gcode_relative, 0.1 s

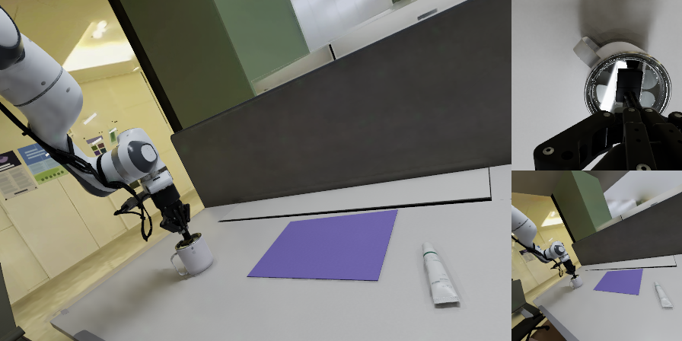R 557 339 111, 0 0 -100, 96 29 0, 0. Camera 111 -434 382, 72 66 -20, 55 -73 -40

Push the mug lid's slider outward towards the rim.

G91 G1 X-1.5 Y-1.1 Z-2.7 A0.0 B0.0 C0.0 S0.0
